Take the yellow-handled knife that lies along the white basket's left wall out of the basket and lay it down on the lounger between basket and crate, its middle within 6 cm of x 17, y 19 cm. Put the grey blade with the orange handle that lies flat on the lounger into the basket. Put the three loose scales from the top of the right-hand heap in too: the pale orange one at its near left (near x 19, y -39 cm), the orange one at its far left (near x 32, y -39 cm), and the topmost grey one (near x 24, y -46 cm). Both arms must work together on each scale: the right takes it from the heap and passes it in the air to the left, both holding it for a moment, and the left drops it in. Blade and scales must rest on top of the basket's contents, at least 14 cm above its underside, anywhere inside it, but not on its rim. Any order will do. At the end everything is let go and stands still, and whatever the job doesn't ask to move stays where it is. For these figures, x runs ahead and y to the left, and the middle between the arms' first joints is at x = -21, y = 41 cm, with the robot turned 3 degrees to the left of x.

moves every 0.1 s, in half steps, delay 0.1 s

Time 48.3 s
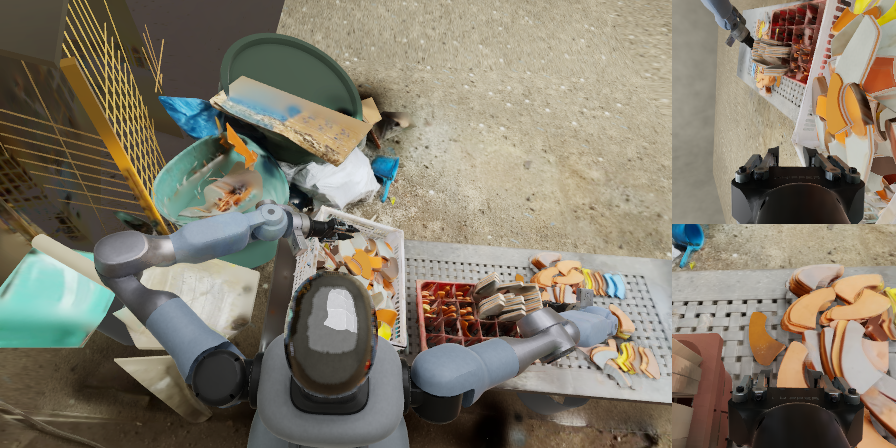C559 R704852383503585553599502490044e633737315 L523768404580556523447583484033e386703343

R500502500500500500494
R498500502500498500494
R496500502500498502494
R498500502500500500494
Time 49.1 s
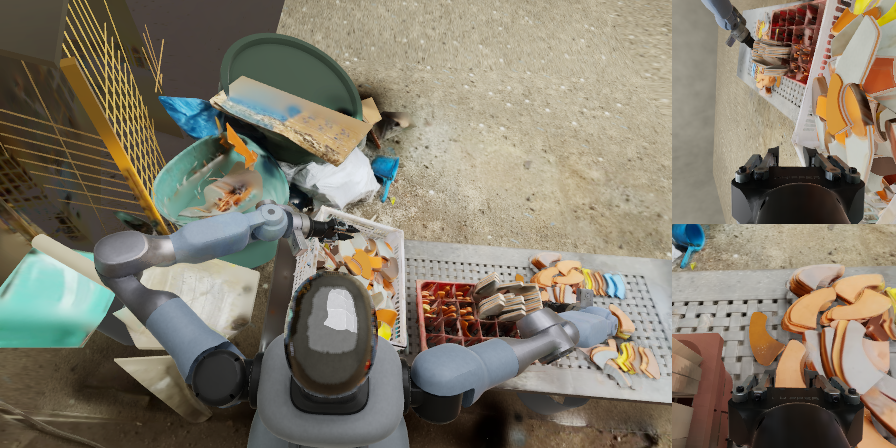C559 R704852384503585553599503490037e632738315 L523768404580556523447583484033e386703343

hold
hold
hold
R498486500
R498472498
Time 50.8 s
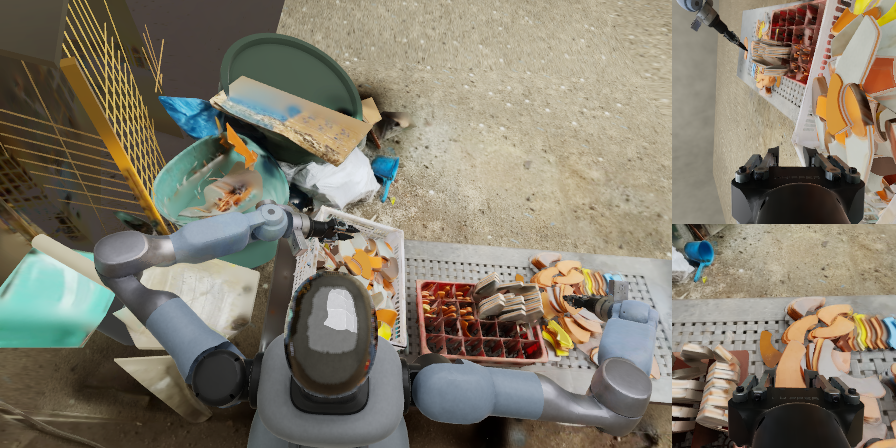C559 R704815374503585553599503490037e643712276 L523768404580556523447583484033e386703343

hold
hold
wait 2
R480494521502494500500e501496506
R425474582510480503500e501482526
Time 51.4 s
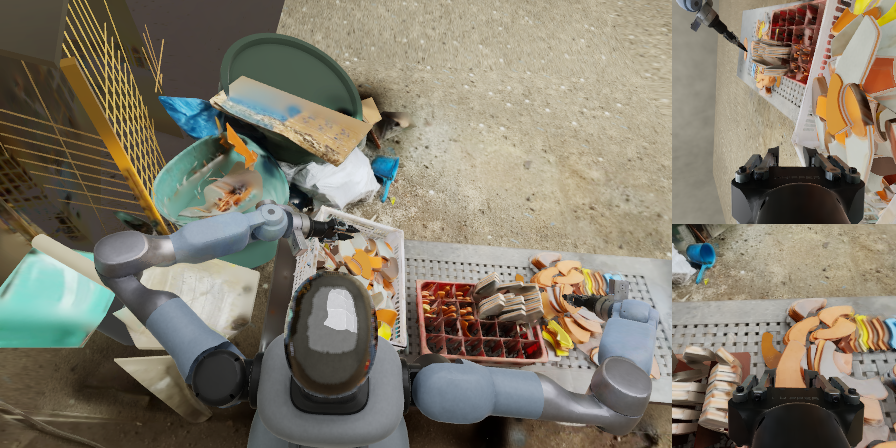C559 R703815374502585553600503491037e643711279 L523768404580556523447583484033e386703343

R338442663521460510500e501464556
R245418710526442515500e498448583
R320446629515460510500e497462555
R280444609516456514500e491458560
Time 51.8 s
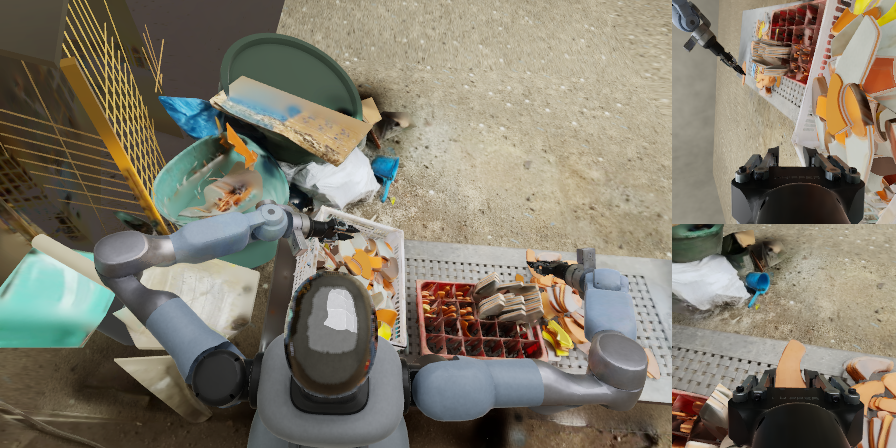C559 R666801408479575563597509522037e642704290 L523768404580556523447583484033e386703343

R183434609519442524500e482444585
R238442584512452517500e484454570
R230450535508454519500e478454567
R174446501508446529500e464444585
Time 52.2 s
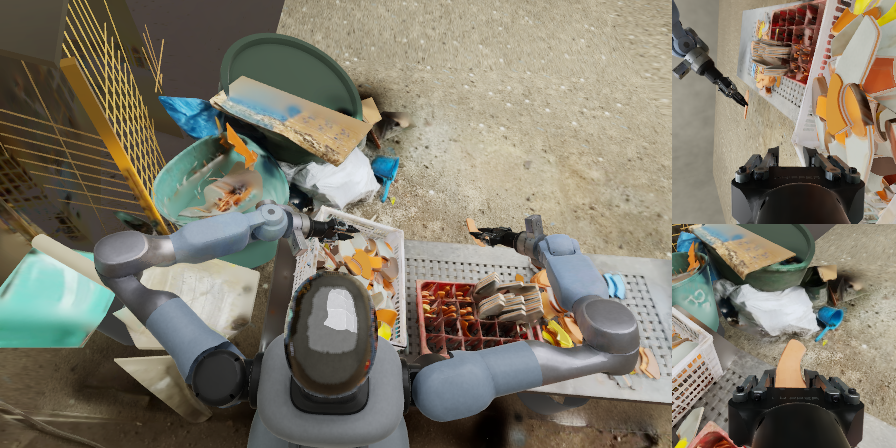C559 R618791423451564559585518550037e639694304 L523768404580556523447583484033e386703343

R238452496505454522500e470454570
R273466455498462520500e467460560
R252462429497462527500e456454568
R305472435496466519500e464464553
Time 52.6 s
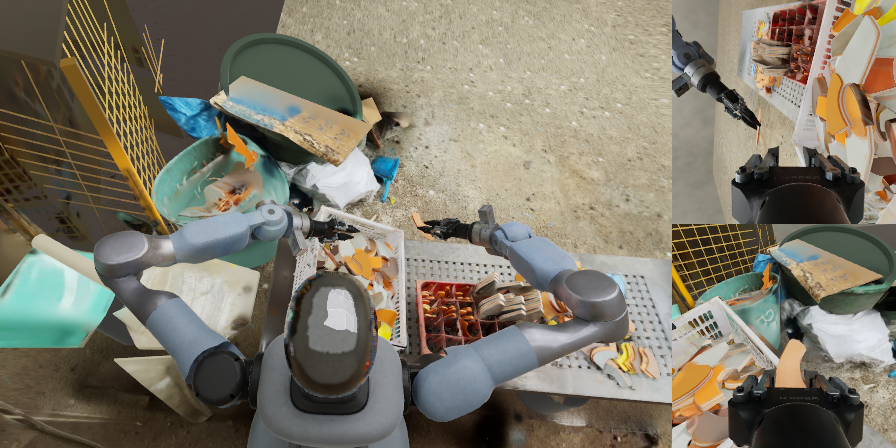C559 R559779419423550540559529575037e633686316 L523768404580556523447583484033e386703343

R360484428494476515500e471474540
R373484431494480515500e468474538
R385486431493480511500e470476534
R456496469497492504500e489490511
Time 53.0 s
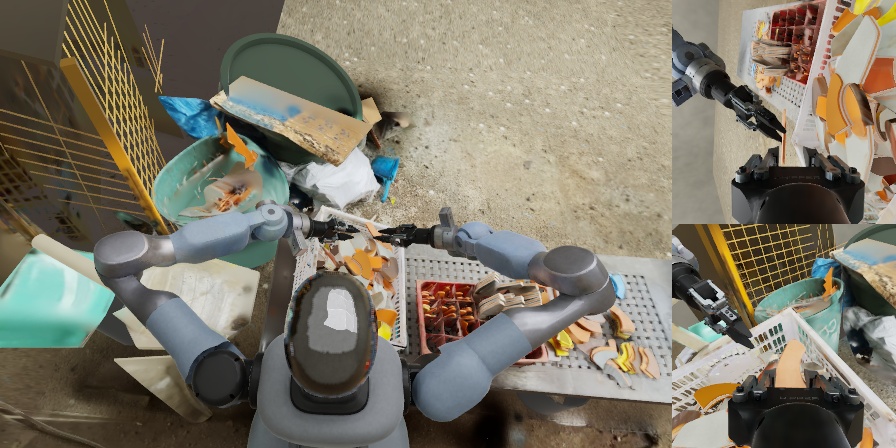C559 R534776406414544526544537582037e626681325 L523768404580556523447583484033e386703343

R493500493
hold
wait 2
L519512506
L531522510500498502500
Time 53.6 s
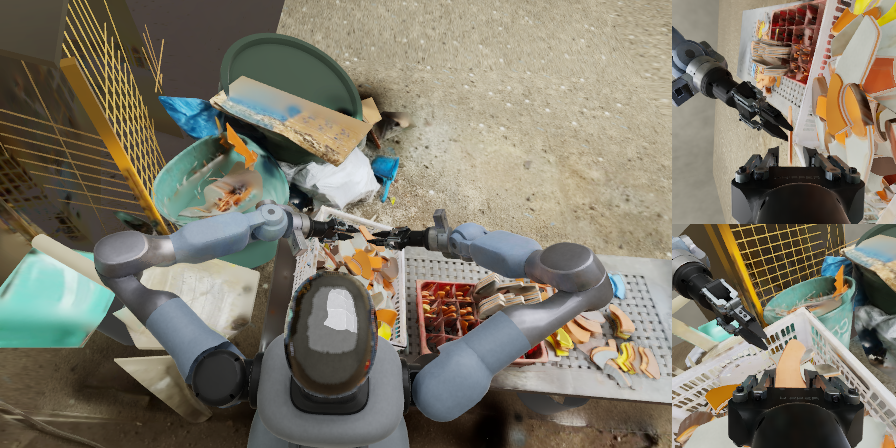C559 R533775405414544525543538582037e625680326 L524769404580555523447583484033e387703344

L533526510
L517514506
L513512506
L515512508
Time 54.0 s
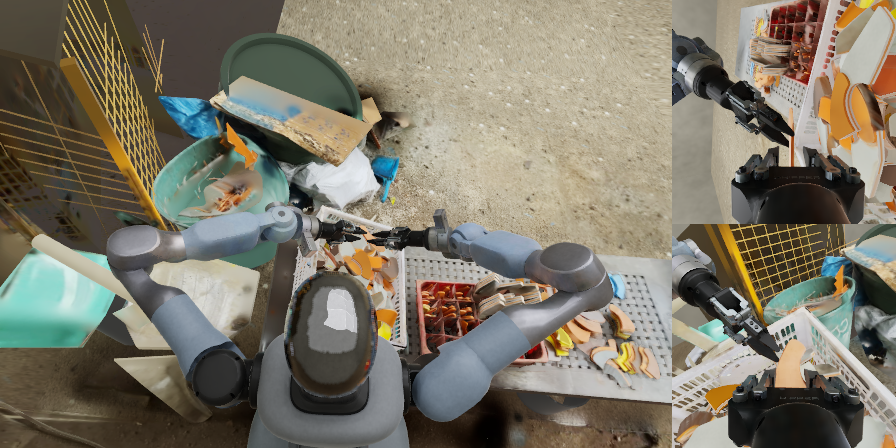C559 R533776405414544525543538582037e625680326 L529772405579556523446583484033e392705349

L517514508
L513512508
L511510507
L511510507
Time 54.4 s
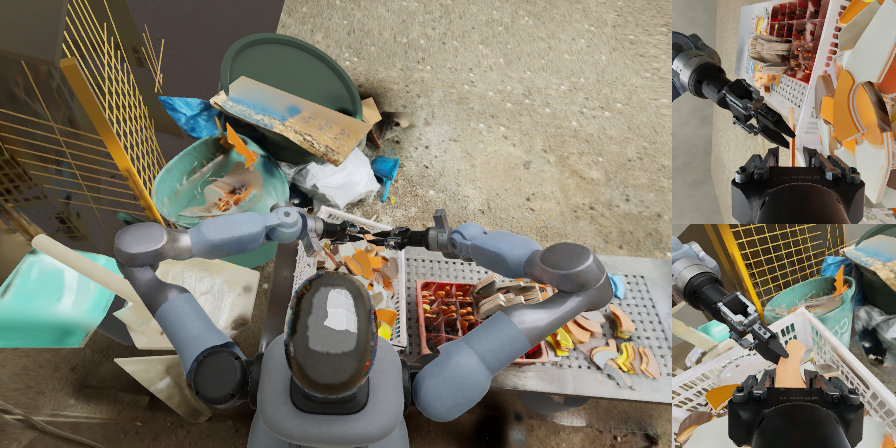C559 R533776405414544525543538582037e625680326 L532774406579556523446583484033e394705351

L511510507
L509510507
L504506503
hold
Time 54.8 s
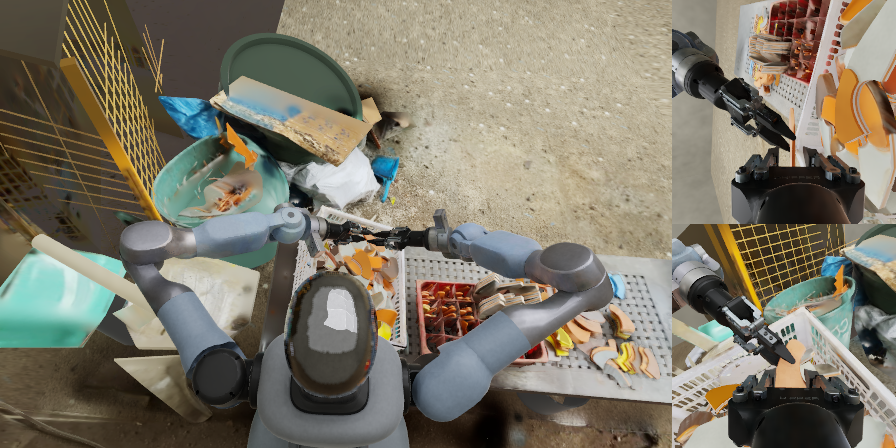C559 R533776405414544525543538582037e625680326 L534776406579556523446583484033e395706352

hold
hold
L498500502502498502467
L498500502500498502467
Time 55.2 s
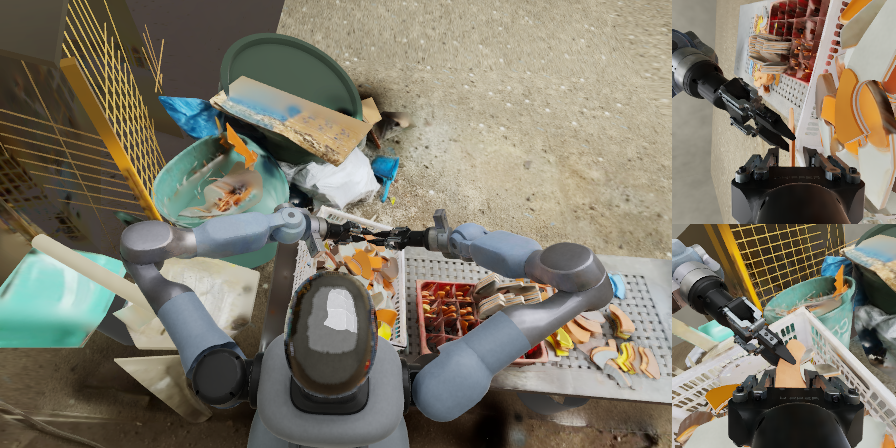C559 R533776405414544525543538582038e625680326 L533776407579556524446583484013e395706353

L502500498500500500478
hold
hold
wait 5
R500500500500500500516
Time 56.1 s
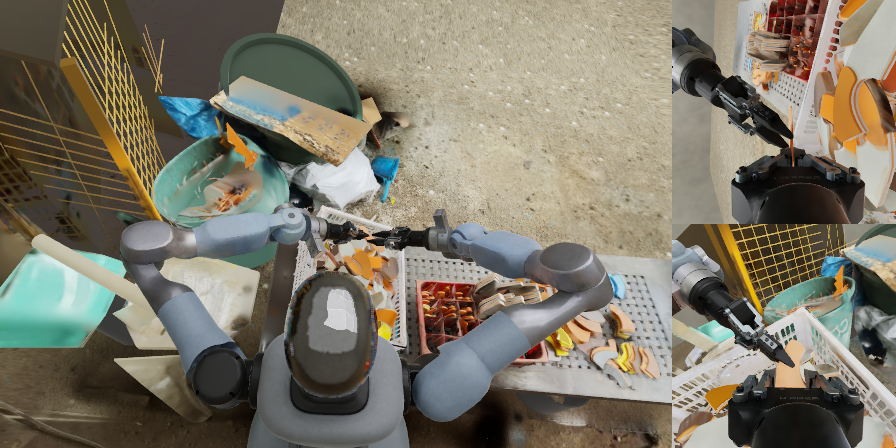C559 R533775405414543525543538582037e625680326 L533776407579557524446582484004e395706353

R500500500500500500516
R498500498500500500512
L496504500
L496504500
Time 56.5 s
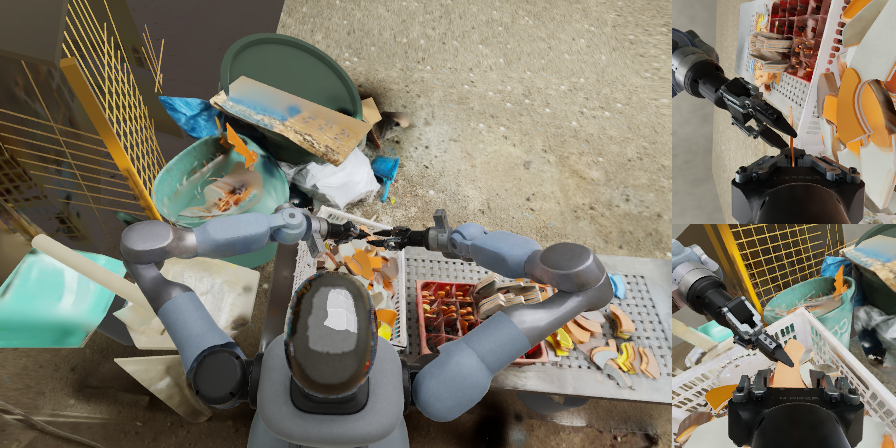C559 R533776405414543525543538582052e626680325 L534775407579556524446583484004e395706353

L496504500
L496502500
R520484496
R539470489
R551462488
R549462486
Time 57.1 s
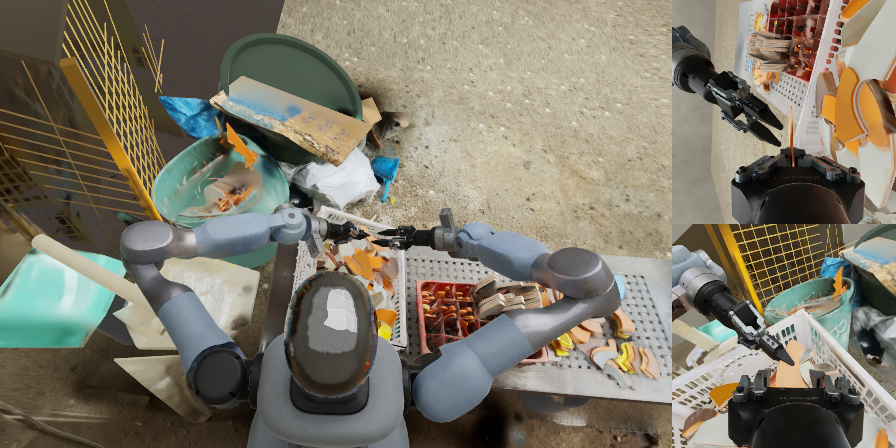C559 R539771403414544525543538582052e628678321 L534776407579556524446583484004e395706353

R529476492
R510490497
hold
hold
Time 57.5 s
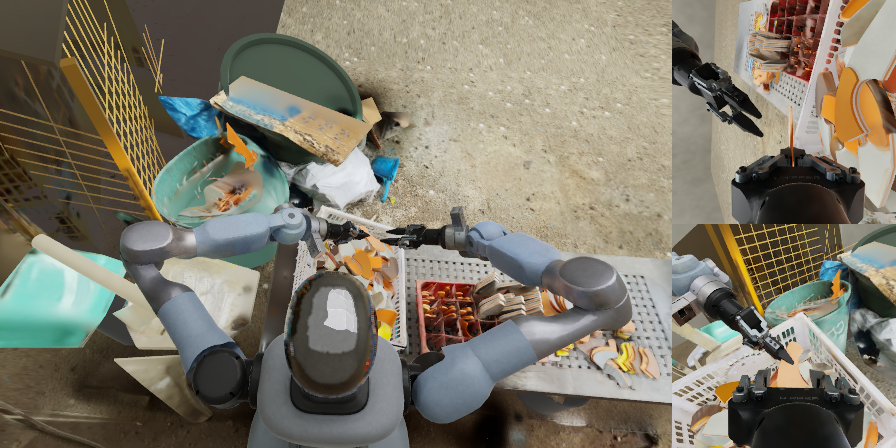C559 R543768402414544526543537582052e630678316 L534776407579556524446583484004e395706353

R514508514500506500500e504508500
R557528556498522496500e512524497
R626558606493544491500e523548489
R704584638490566487500e532568480
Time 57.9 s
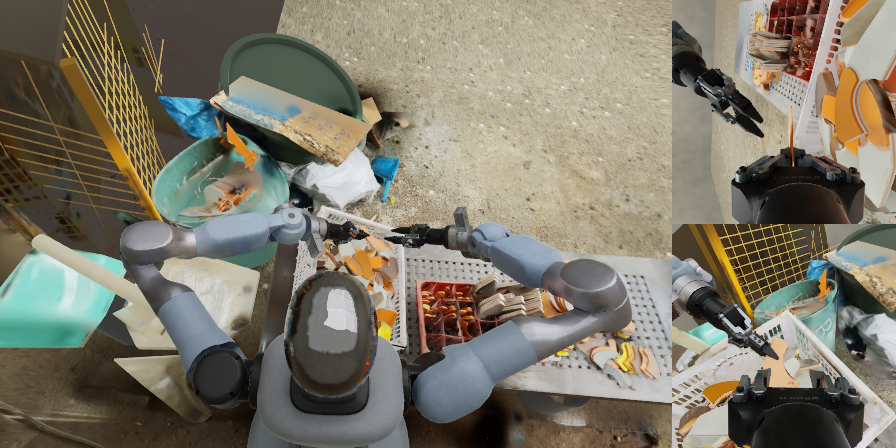C559 R554774412420547537556538573052e632683315 L533776407579556524446583484004e395706352

R786614635486584482500e536580467
R696574573490554487500e523550475
R738584540486558486500e522552467
R843616505475582479500e526564450
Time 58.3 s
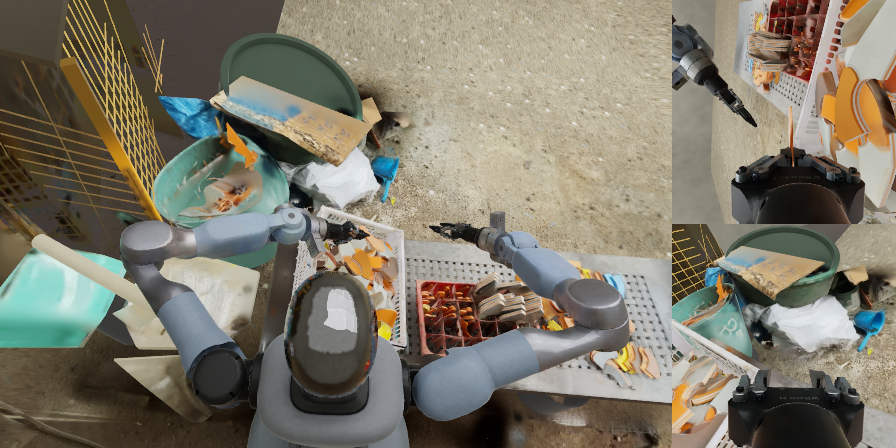C559 R610797430456562564589535528052e638696308 L533776407579556524446583484004e395706352

R778594484480564482500e519548457
R782584430478562483500e517540454
R843584372471578477500e515542442
R777568378477562481500e514532448
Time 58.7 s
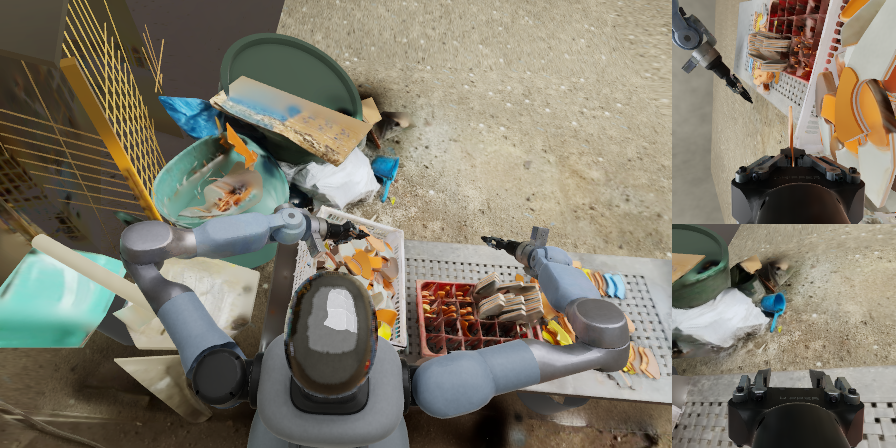C559 R673817411499578562595521475052e641704299 L533776407579556524446583484004e395706352

R735546349478554483500e508522451
R735528324476556483500e506518453
R685522349482542486500e505514459
R630506375487532490500e502508469
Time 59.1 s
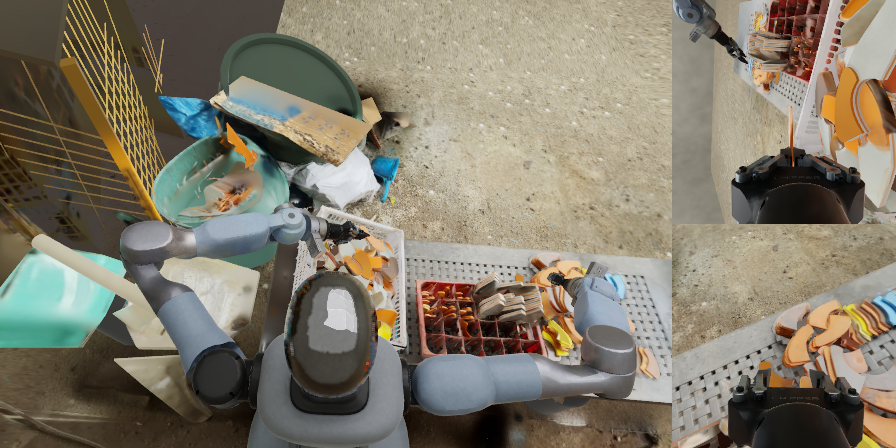C559 R711823382524585547584507446052e643708291 L533776407579556524446583484004e395706352

R579498424491522493500e502504484
R561498442493516495500e500504486
R516498486
R499494510
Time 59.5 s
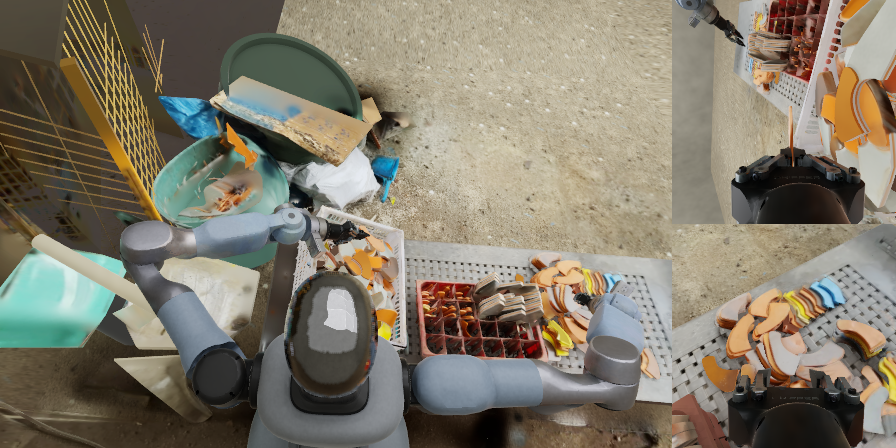C559 R720823372530586541578502438052e643709287 L533776407579556524446583484004e395706352

R501496506
R500496504
R500496504
R500498504
hold
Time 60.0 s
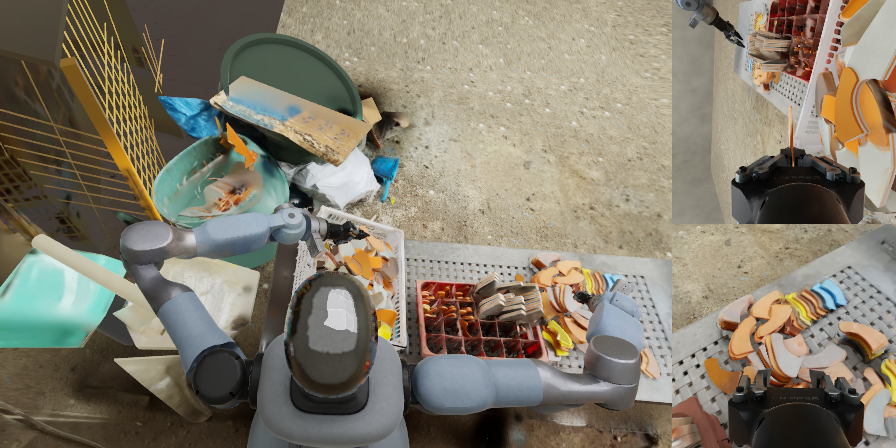C559 R720823373530586541578502438052e643710289 L533776407579556524446583484004e396706353

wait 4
R507526511511502491524 L497514506497500508496
R515554520520504483524 L492528513494500519496
R502554498507500489517 L497516512495500513496
R505556495507500489505 L496514517497500512496
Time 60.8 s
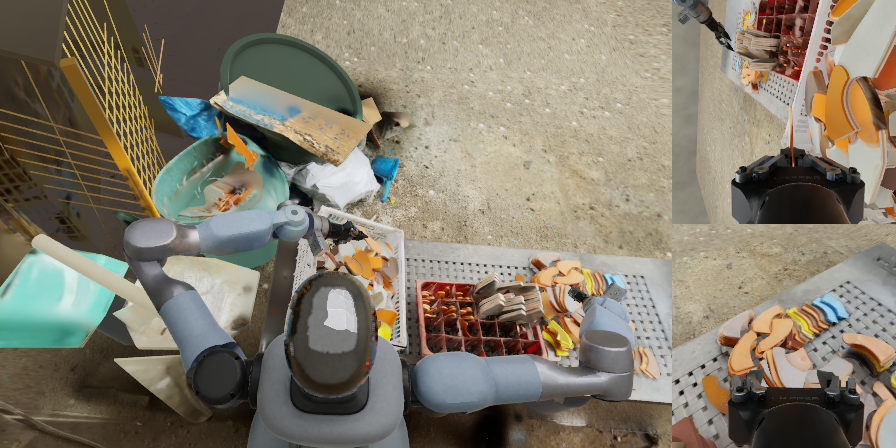C559 R723829378538578550577503436075e642712294 L532780408573564522439577481004e399704355

R518558512518504482500 L492526517494500519496
R504556498506500487500 L498516514495500513496
R505552495507500489500 L496514515497500512496
R523544505514504486500 L492522513496500515496
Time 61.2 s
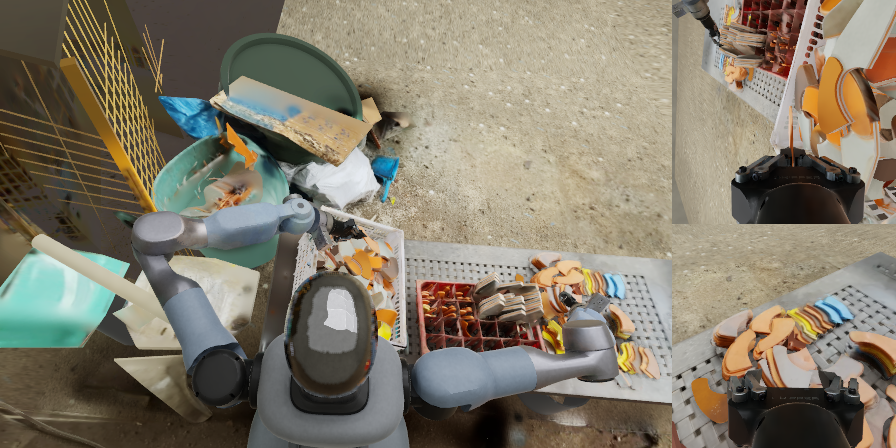C559 R725838380547567557575503434076e640720303 L531784410566573520431569478004e403702358

R507554507509500489500 L497516512495500513496
R511538509505500491500 L495514513497500510496
R517528504503500494500 L497510510499500508496
R511524509 L499510508499500506496
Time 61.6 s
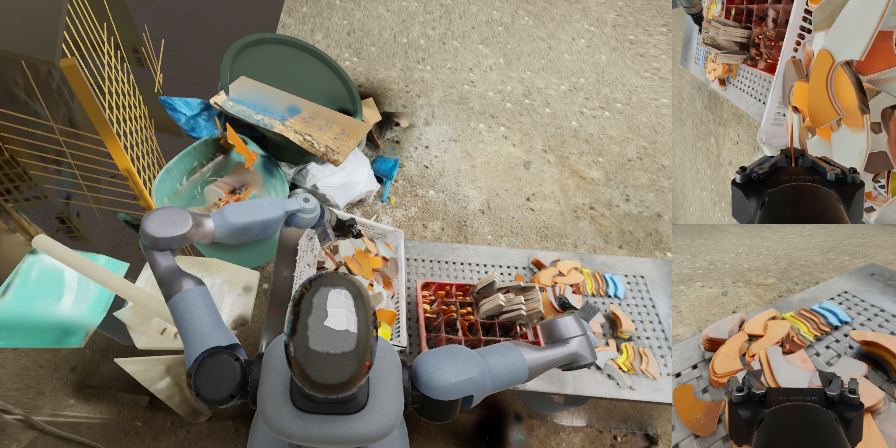C559 R726847382550563559575502434076e637730309 L530787412561577518426563477004e407700360

R511518507502500498500 L499508506498500504496
R511512507e493534493 L499506506498500504496
R507512505502500498500e495532489 L499504506
R508510503 L500504504498500504496
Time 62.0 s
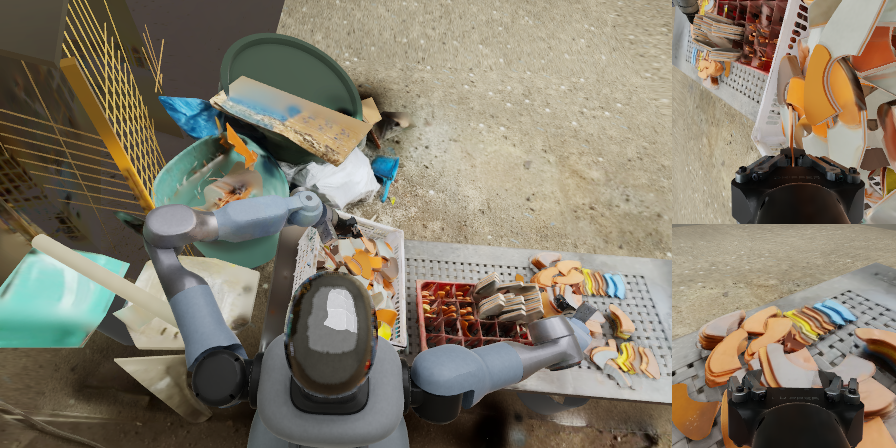C559 R728849384551562560575502434076e635736310 L529788413559579518425561477004e408700361

R506512503 L498506504
R505512505502500498500 L500504504498500504496
R506508503 L500504504
R502504502
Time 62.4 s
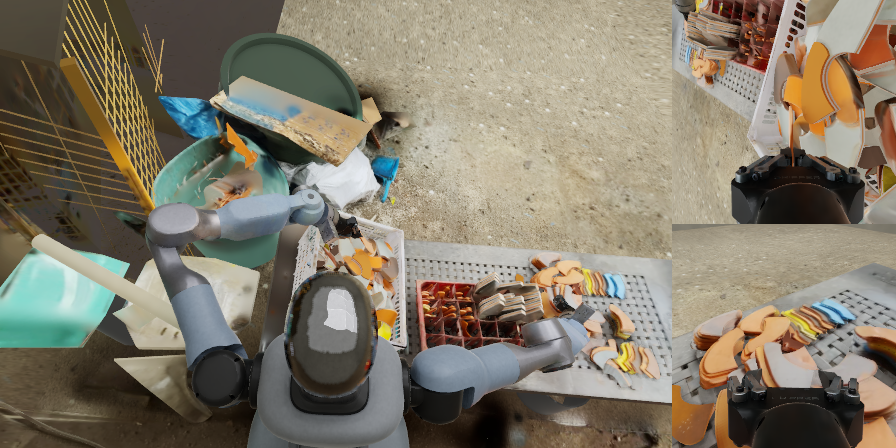C559 R728852384552561560575501434076e633740310 L529789413557581517423559476004e410700362

Re503504490
Re503502490
R505496495
R505496495
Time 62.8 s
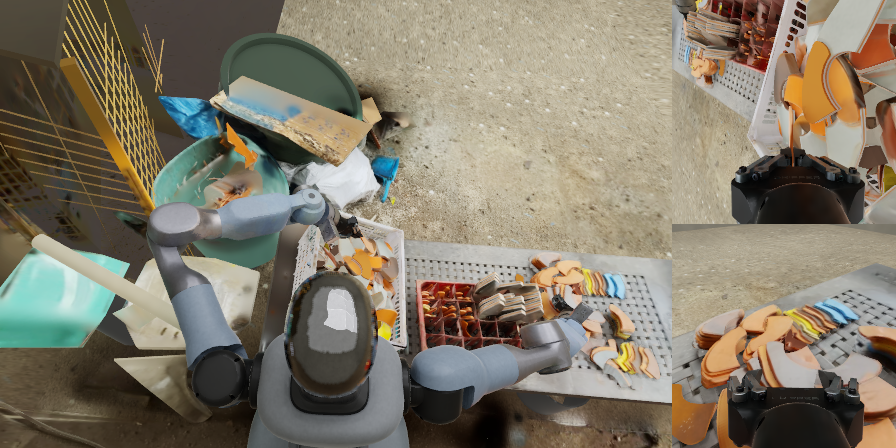C559 R729852385552560561575502434076e633742309 L529789414556581517423559476004e410700362

hold
hold
hold
R498502500500500500495 L500500500500500500528
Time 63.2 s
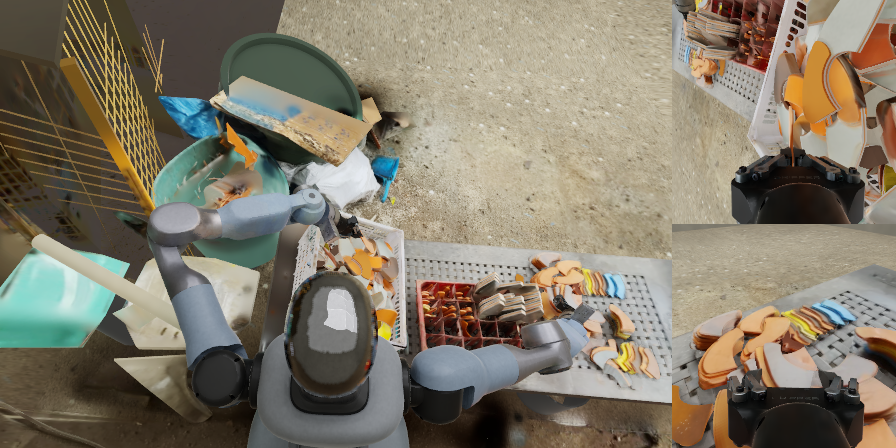C559 R729851385552560561575501434076e633742309 L529789414556581517423559476004e410700362

R498506500500500500495 L500500500500500500528
R500504500500500500494 L500500500500500500523
R498502502500500500494 L500500500500500500507
R498500502502500500494
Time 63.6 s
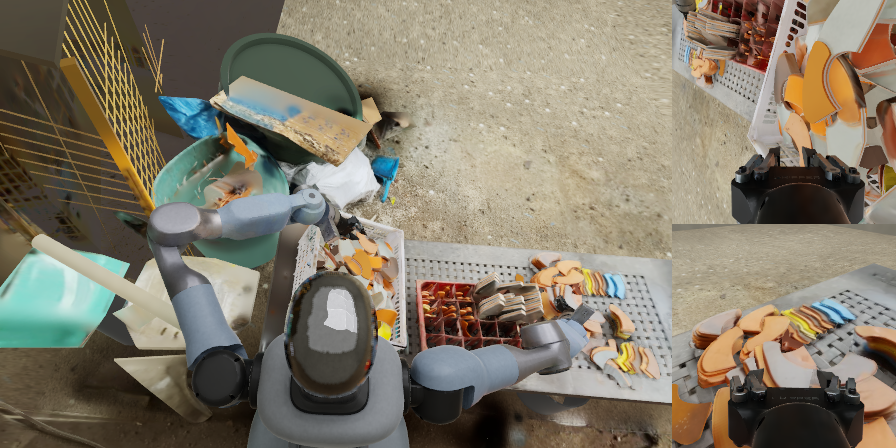C559 R729852384552560560575501434069e633742309 L529789414556581517423559476031e410700362

R498500502500500500494
R500502502500500500494
R498502502500500500494
R500502500500500500494
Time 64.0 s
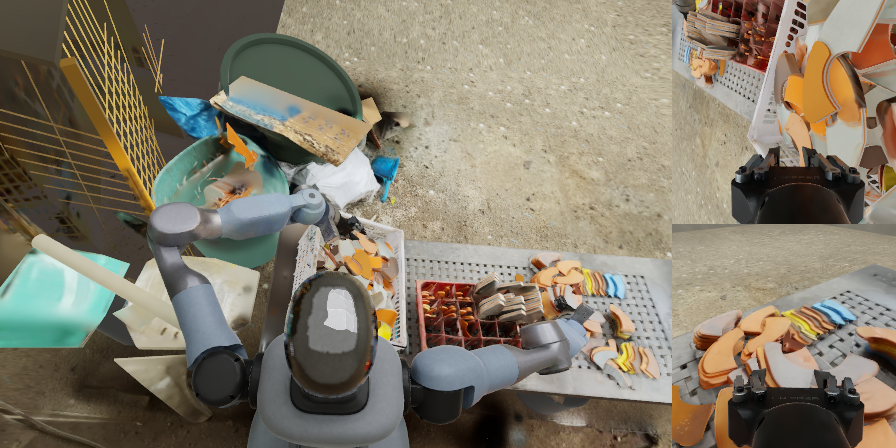C559 R729852385552560561575501434063e633742309 L529789414556581517423559476031e410700362

R500500498500500500494
R500502498500500500495
R498486496500500500495 L489480493502500496500
R495470493500500500507 L478458487503502490500
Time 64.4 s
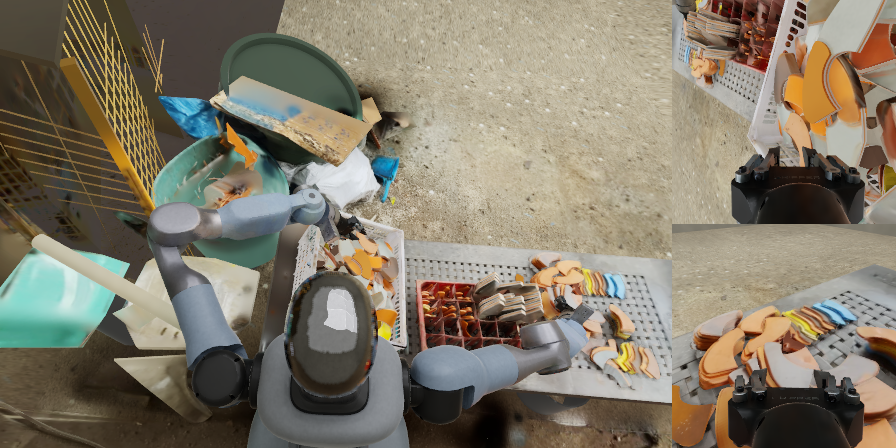C559 R729850384552560560575501434063e635737307 L528787413558580517424560476031e407699360

R491448491 L479448480506502483500
R485440492 L487452479508502481500
R481434492 L493464477506502483500
R479432490 L494470481504500485500
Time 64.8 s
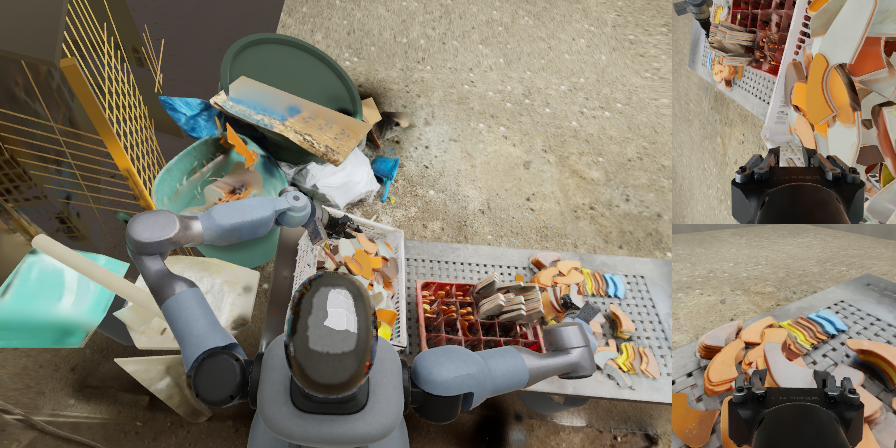C559 R727838381553560560575500434063e640724300 L525778410567571520432570479031e398700354

R479434490 L494474483504500485500
R479436490 L494476483505502487500
R477434491 L494478483503502488500
R481432492 L496476484503502488500
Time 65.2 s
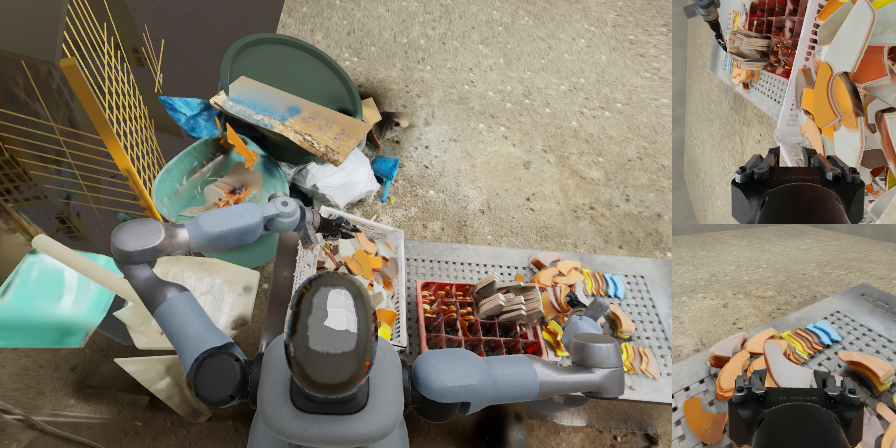C559 R725827378552561560575500434063e643714290 L524774407573565521438576481031e393701350

R486446502 L497484488503500492500
R484456504 L497486490503500492500
R488458501 L499486490503500492500
R494458499 L495490493501500494500
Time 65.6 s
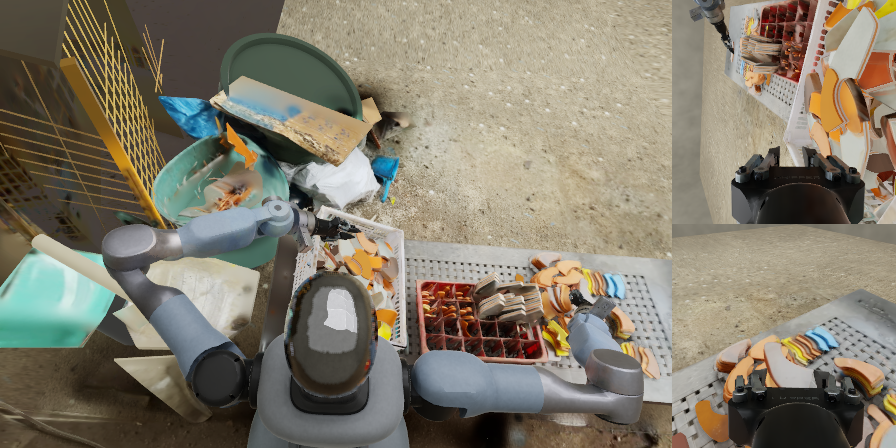C559 R723817376552561560575501434063e643709279 L523771405577560522443580483031e389702346

R492466501 L499490492
R492472503 L497492494502500496500
R494476503 L499492494
R496478502 L498494496502500496500
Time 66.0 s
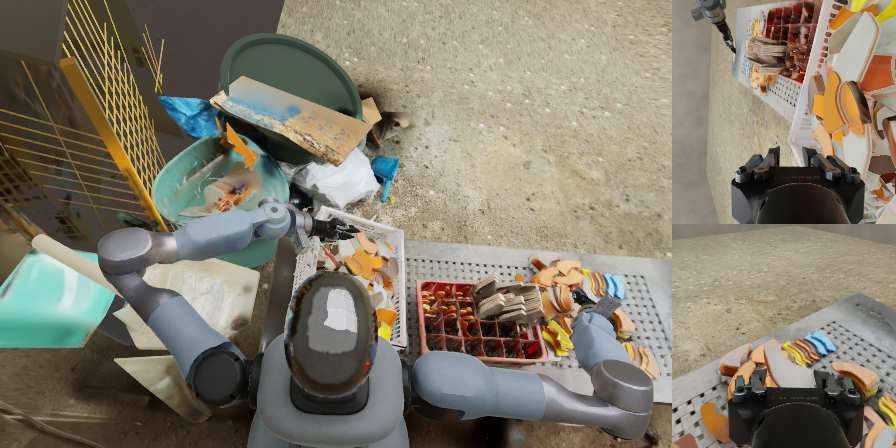C559 R722812376552561560575501434063e643708274 L523770404578558522445582483031e387702345

R498480500 L500494496
R498482500 L498496496
R498480500 L500494496502502498500
R498484502 L500494498
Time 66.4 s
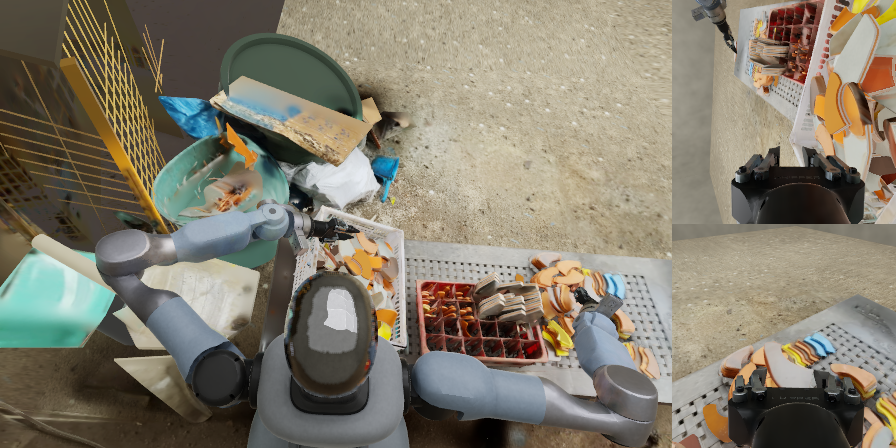C559 R721810375552561560575501434063e642707271 L523769404579556522446583484031e387703344

R498490504
R500494504
R500494504
R500494504
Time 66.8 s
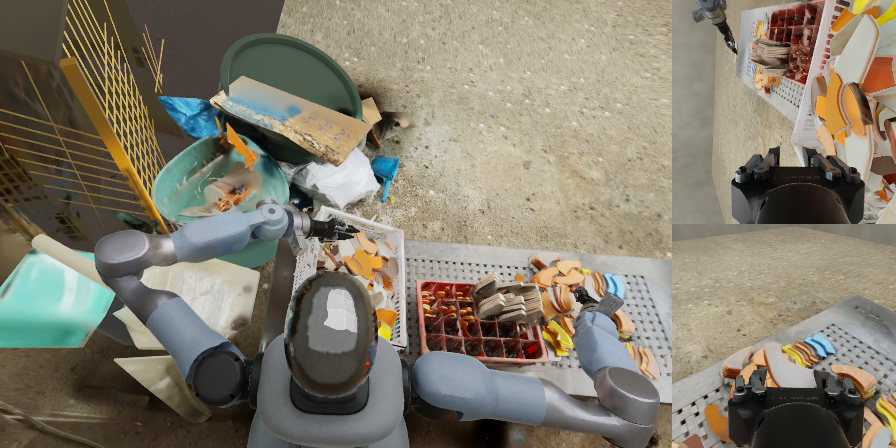C559 R721809375552561560575501434063e642707270 L523768404580556522446583484031e386703344

R502494504
R500496502
hold
hold
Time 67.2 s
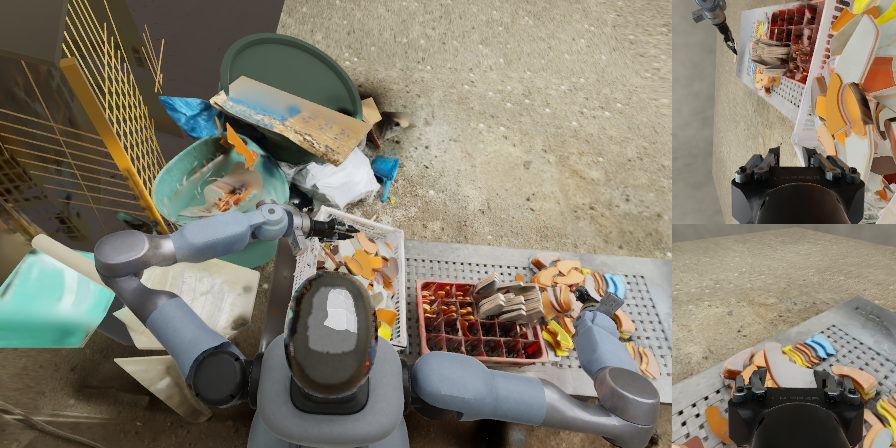C559 R721808375552560561575501434063e642707271 L523768404580556522446583485031e386703343

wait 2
R484500516500496502500e500500504
R437502560503482506500e502502514
R365506615505464511500e504504530
R286510661508448517500e505510544
R217508675511434521500e505518554
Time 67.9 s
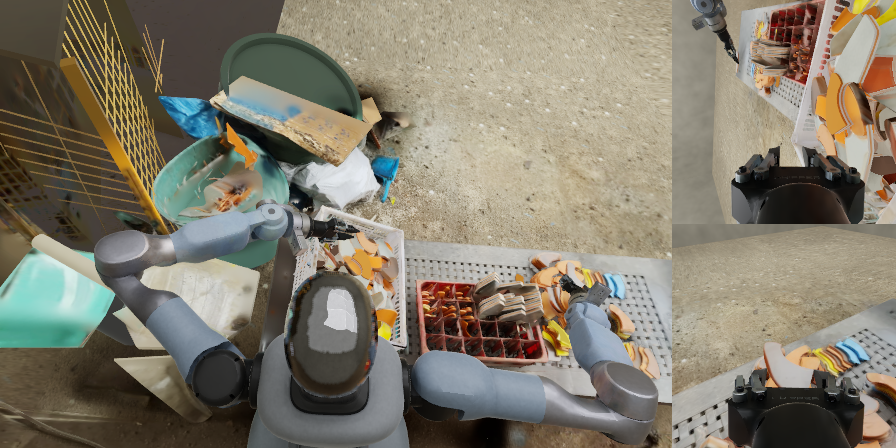C559 R690808400528560575590511458063e643708275 L523768404580556522446583485031e386703343

R309506604508458515500e502512534
R279500589508454519500e502518536
R193488592513434525500e499528544
R249488573511448521500e501526538
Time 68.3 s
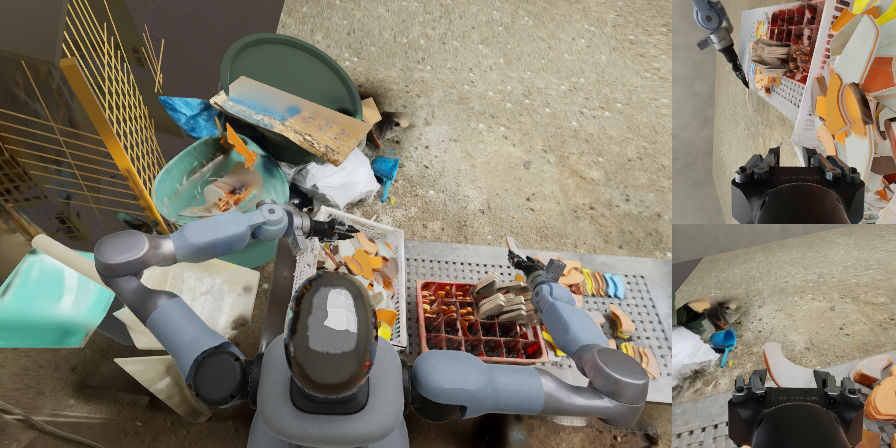C559 R646806419494556583597524492063e643711282 L523768404580556522446583485031e386703343

R245478537509450523500e498532532
R195458513513438527500e496542533
R247464509511452523500e496536531
R272456477509454523500e495536523
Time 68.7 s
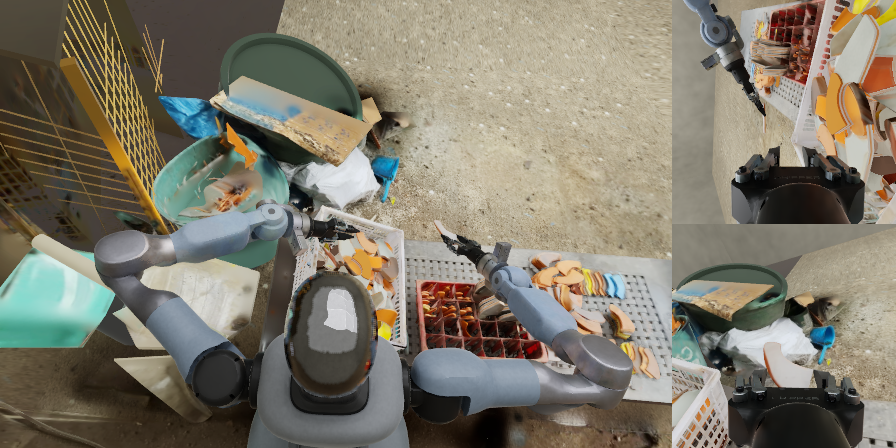C559 R590799424453544577587538531063e642719290 L523768404580556522446583485031e386703343

R257430453515446526500e492544521
R306444463511460523500e492538519
R347448452508468519500e493532511
R350434442513464521500e493536509
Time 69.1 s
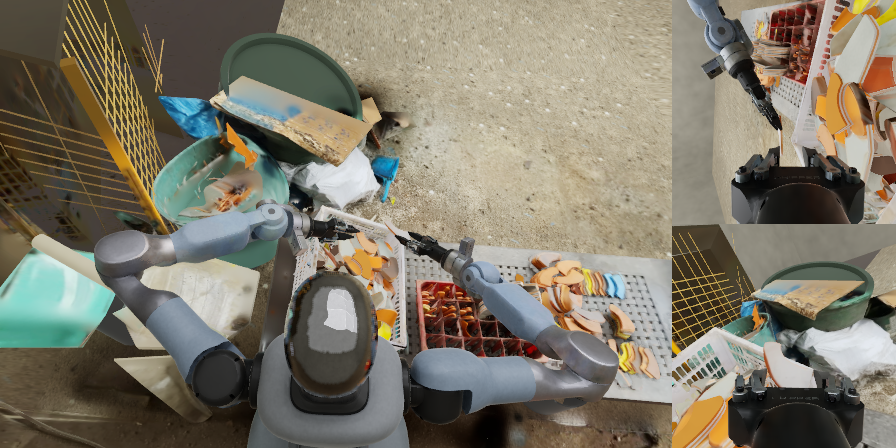C559 R558788418431532565571545554063e641725293 L523768404580556522446583485031e386703343

R340428431513462523500e491540511
R412460454506480513500e494524503
R468484482501492506500e498510500
R491498493
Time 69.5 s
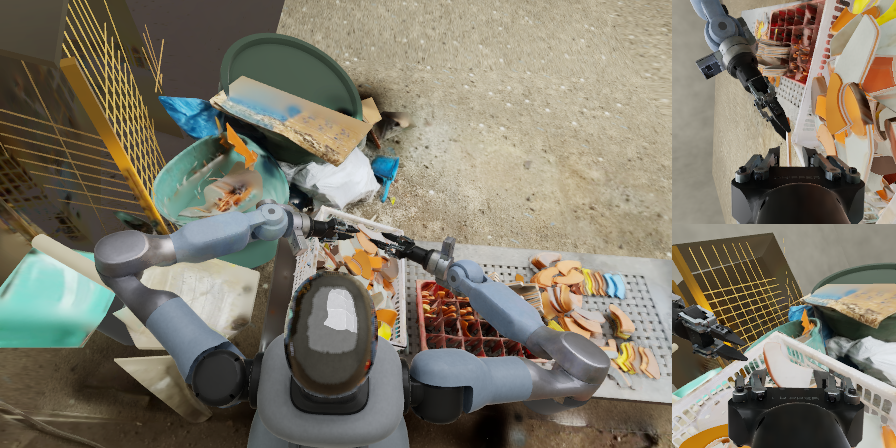C559 R536778408418520553555548568063e640730294 L523768404580556522446583485031e386703343

hold
hold
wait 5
L517512504502502498500
L529522511503504496500
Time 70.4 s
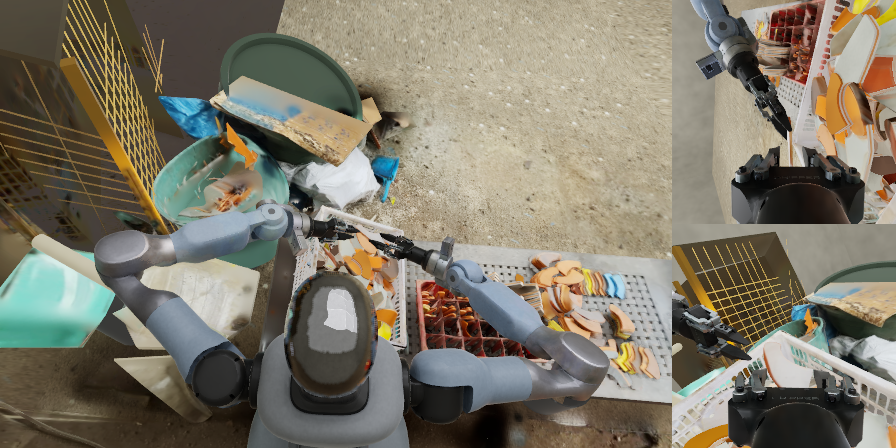C559 R536778408417520553555548568063e640730294 L525769404581554522447584486031e388704345

L531528510503504496500
L515520508
L513516506
L515514508
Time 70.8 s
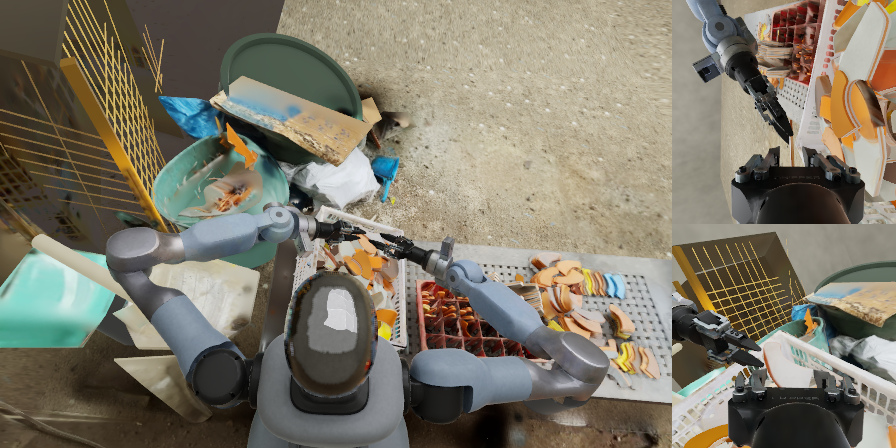C559 R536778408417520553555548568063e640730294 L528772405582553522449585488031e390706348

L517514506
L513512506
L511510507
L511510507
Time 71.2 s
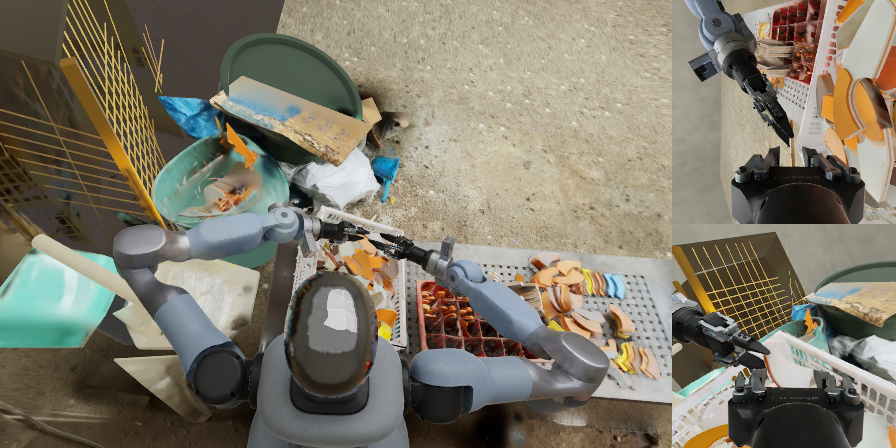C559 R536778408417520553555548568063e640730294 L531774406582553522448585488031e393707350

L511510505
L511510505
L506508503
L502504504
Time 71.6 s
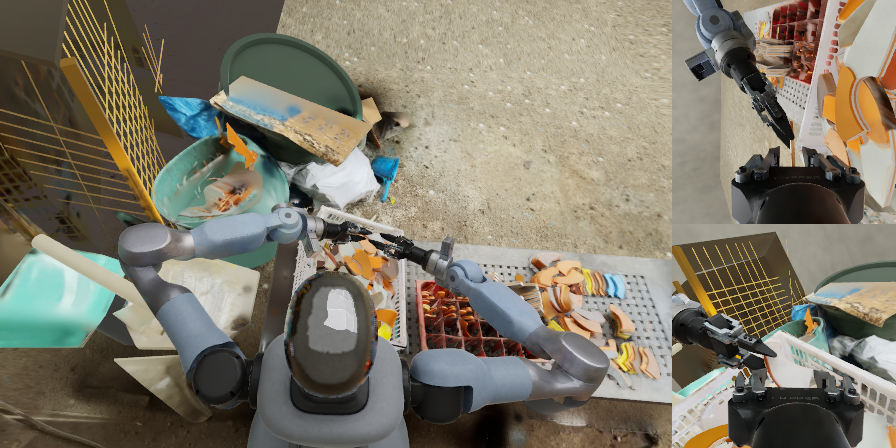C559 R536778408417520553555548568063e640730294 L533775406582553522448585488031e394707352

hold
hold
hold
L500502502500500500469
L498502500500500500469
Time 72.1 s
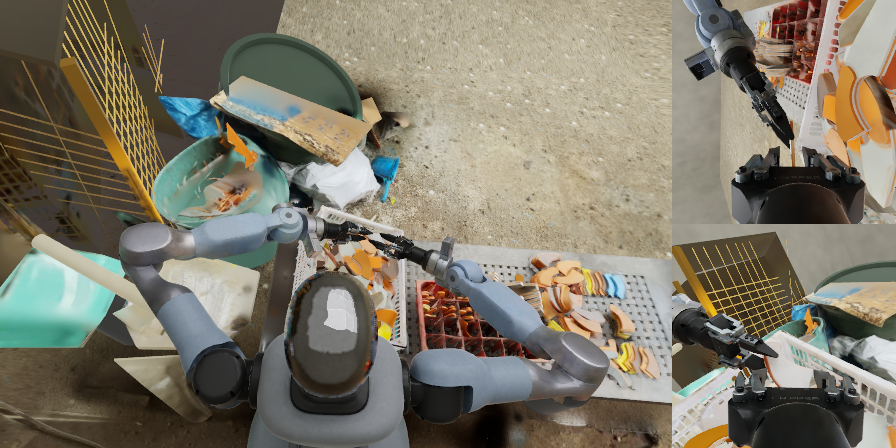C559 R536778408417520553555548568063e640730294 L533776407582553522448585488012e394707352

L498502500500500500479
hold
hold
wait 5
R500502500500500500516
